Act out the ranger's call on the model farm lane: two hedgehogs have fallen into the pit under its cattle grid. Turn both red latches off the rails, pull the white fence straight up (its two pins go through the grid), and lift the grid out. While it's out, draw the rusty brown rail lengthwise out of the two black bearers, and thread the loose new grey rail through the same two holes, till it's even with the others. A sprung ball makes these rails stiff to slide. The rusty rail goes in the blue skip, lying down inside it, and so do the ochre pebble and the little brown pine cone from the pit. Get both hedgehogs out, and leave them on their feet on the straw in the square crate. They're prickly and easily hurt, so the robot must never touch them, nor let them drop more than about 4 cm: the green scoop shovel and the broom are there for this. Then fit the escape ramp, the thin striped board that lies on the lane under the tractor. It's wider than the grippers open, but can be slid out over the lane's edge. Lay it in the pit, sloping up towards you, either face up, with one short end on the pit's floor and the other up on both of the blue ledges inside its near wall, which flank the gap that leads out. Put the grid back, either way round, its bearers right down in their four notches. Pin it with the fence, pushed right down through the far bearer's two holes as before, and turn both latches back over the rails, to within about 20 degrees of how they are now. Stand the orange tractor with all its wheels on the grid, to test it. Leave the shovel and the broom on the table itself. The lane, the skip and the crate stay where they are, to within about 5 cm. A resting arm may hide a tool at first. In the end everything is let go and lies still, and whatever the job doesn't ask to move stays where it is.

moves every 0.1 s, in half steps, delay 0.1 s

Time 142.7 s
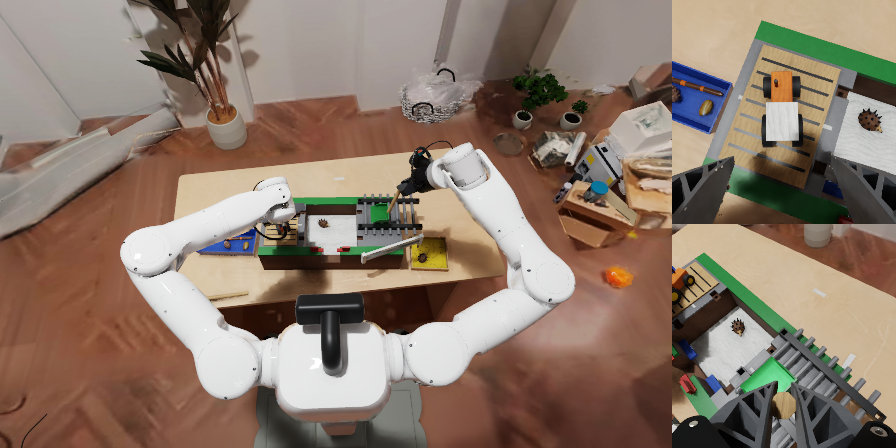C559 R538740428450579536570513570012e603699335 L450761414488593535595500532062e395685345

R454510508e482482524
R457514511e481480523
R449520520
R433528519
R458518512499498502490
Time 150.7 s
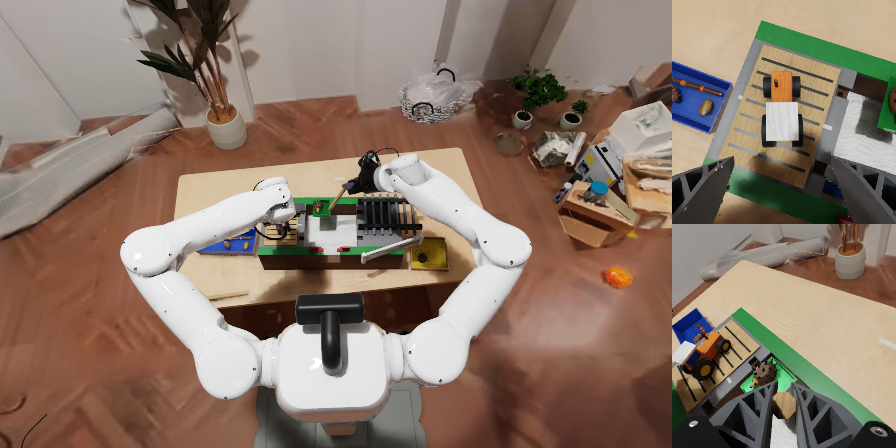C559 R499751438433565536565529570012e588701352 L450761414488593535595500532062e395685345

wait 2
R510496501
R523494504
R548488512
R567484517
R555488515
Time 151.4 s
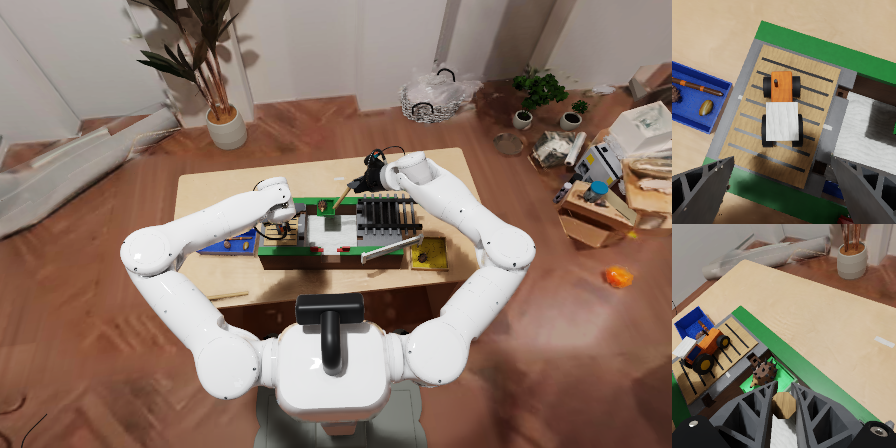C559 R505750439432565535564529571012e590700351 L450761414488593535595500532062e395685345

R554488514
R561486512500502497490
R575482520
R548488512
R550492509
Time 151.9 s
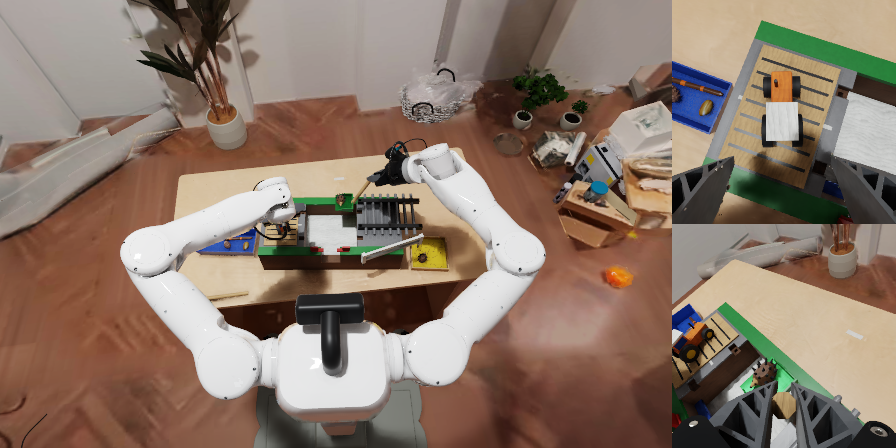C559 R519746442433565536565528570012e594698347 L450761414488593535595500532062e395685345

R561490505
R579488509
R547492506
R548496502
R561496494
